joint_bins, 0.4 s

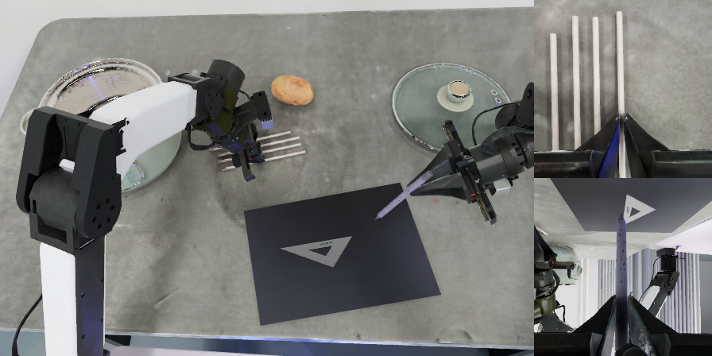R joints -2 117 86 -87 -61 58, 316 -159 138, -21 88 -42, -97 -23 1, 9. L joints -18 127 94 -41 19 53, 439 99 13, 11 -40 -91, -96 -28 1, 3. Camera -3 6 720, 49 9 -87, 7 -100 -7

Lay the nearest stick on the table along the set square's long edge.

128 128 128 128 128 128 0 117 107 115 124 125 117 0
